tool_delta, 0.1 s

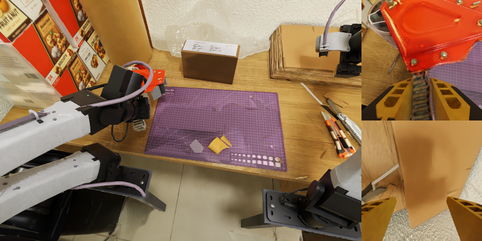R 469 453 483, 8 90 42, 19 -43 88, 94. L -181 478 349, -1 78 63, 100 0 1, 27. Camera 581, -8 85 52, 100 9 0

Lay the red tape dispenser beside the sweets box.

R500500500500500500501 L504447510497499505473
